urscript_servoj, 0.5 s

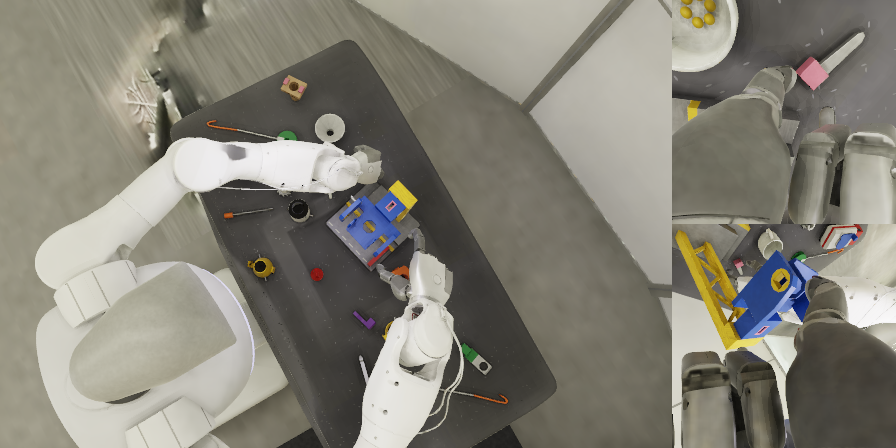R joints 104 -44 -6 82 -67 26 -1, 543 -73 314, -11 47 -88, -97 -24 -1, 83, tips -59 -50 198, -58 -146 197, -23 -77 97, -4 -81 91, 15 -88 82. L joints 88 -19 -32 49 -105 15 -4, 628 192 37, 13 39 -91, 95 -33 0, 41, tips -46 74 199, -46 125 198, -21 75 100, -1 76 94, 18 83 84. Camera 385 -87 1322, 8 14 -99, 87 -50 0
servoj([1.8098, -0.7750, -0.0980, 1.4318, -1.1739, 0.4527, -0.0246]) # right
rq_move(33) # right
set_thumb([-0.059, -0.050, 0.198]) # right
set_index([-0.058, -0.146, 0.197]) # right
set_middle([-0.023, -0.077, 0.097]) # right
set_ring([-0.004, -0.081, 0.091]) # right
set_little([0.015, -0.088, 0.082]) # right
servoj([1.5388, -0.3331, -0.5536, 0.8569, -1.8325, 0.2655, -0.0665]) # left
rq_move(149) # left
set_thumb([-0.046, 0.074, 0.199]) # left
set_index([-0.046, 0.125, 0.198]) # left
set_middle([-0.021, 0.075, 0.100]) # left
set_ring([-0.001, 0.076, 0.094]) # left
set_little([0.018, 0.083, 0.084]) # left

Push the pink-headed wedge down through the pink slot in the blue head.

rq_move(27) # right
servoj([1.5186, -0.3205, -0.5586, 0.8183, -1.8369, 0.2447, -0.0511]) # left
rq_move(151) # left
